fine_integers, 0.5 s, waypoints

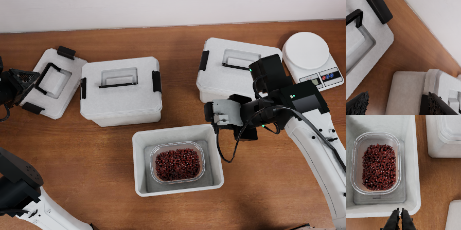R 289 -61 232, 2 64 -77, 100 4 6, 0. L 470 455 168, 65 -48 -59, 21 -63 75, 52. Camera 82 26 913, 33 3 -94, -3 -100 -4
28922,-6144,23207,-17816,-18890,-6983,0,46992,45532,16820,22160,6123,7168,5170

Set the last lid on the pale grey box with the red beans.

24614,-10234,24007,-16662,-18188,-6981,0,49635,50965,11320,24937,-2501,10713,5174
